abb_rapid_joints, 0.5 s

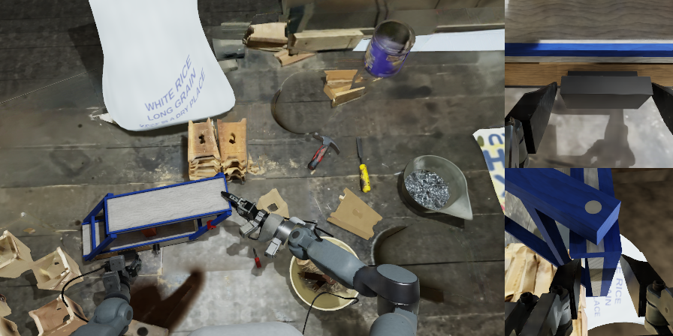R joints -25 65 -56 53 -43 11 43, 567 50 243, 59 81 0, 0 0 100, 34. L joints 69 -45 7 -75 -60 -4 -20, 435 405 50, 74 11 -67, 15 -99 0, 74. Camera 68 -4 1494, 43 -3 -90, -5 -100 1
T_ROB_R: MoveAbsJ [-25.2,65.0,-55.5,53.3,-43.3,11.2,42.7], vmax, fine, tool0;
T_ROB_R: g_MoveTo 33.8;
T_ROB_L: MoveAbsJ [69.0,-44.6,7.0,-75.4,-59.5,-4.0,-19.5], vmax, fine, tool0;
T_ROB_L: g_MoveTo 74.0;

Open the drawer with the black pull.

T_ROB_R: g_MoveTo 34.2;
T_ROB_L: MoveAbsJ [71.6,-43.8,7.0,-77.1,-59.5,-5.9,-20.2], vmax, fine, tool0;
T_ROB_L: g_MoveTo 43.6;
